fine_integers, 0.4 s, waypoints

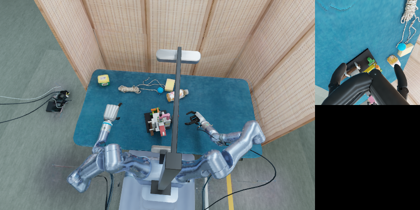R 375 -153 129, 11 99 -13, 93 -15 -34, 87, tips -41 83 131, -51 153 137, -53 87 95, -55 85 65, -70 83 53. L 369 317 177, 37 -51 -77, 86 -12 49, 86, tips 29 82 135, 43 153 140, 38 76 82, 48 74 63, 62 70 51. Camera -155 32 1297, 47 2 -88, 8 -100 2
37483,-15309,12944,-15322,-9543,-9805,8733,-4111,8284,13073,-5107,15294,13666,-5250,8690,9506,-5510,8469,6479,-7040,8276,5312,36935,31671,17725,19483,14965,-214,8629,2911,8228,13497,4328,15336,14017,3819,7599,8236,4827,7449,6330,6237,7002,5121

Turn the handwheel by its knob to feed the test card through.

39666,-11525,10756,-15538,-3600,-8864,9374,-4091,8338,13032,-5119,15212,13677,-5249,8690,9504,-5509,8469,6479,-7039,8276,5311,36933,31653,17730,19459,14960,-206,9146,2897,8286,13458,4339,15263,14028,3818,7599,8234,4827,7449,6330,6228,7003,5107
